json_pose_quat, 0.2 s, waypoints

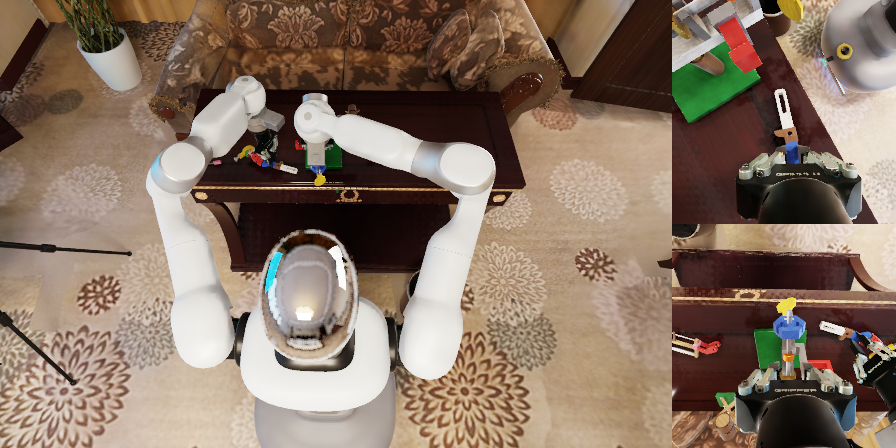R 609 37 162, 49 3 -87, -5 100 1, 30. L 652 201 25, -1 -9 -100, -90 44 -3, 17. Camera -162 -37 1054, 49 1 -87, 3 -100 1
{"right": {"position": [0.609, 0.037, 0.162], "rotation": [0.254, -0.025, 0.967, 0.010], "gripper": 0.030}, "left": {"position": [0.652, 0.201, 0.025], "rotation": [0.028, 0.529, -0.848, 0.036], "gripper": 0.017}}

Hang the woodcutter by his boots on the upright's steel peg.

{"right": {"position": [0.609, 0.038, 0.162], "gripper": 0.031}, "left": {"position": [0.654, 0.199, 0.053], "rotation": [0.027, 0.528, -0.848, 0.039], "gripper": 0.000}}
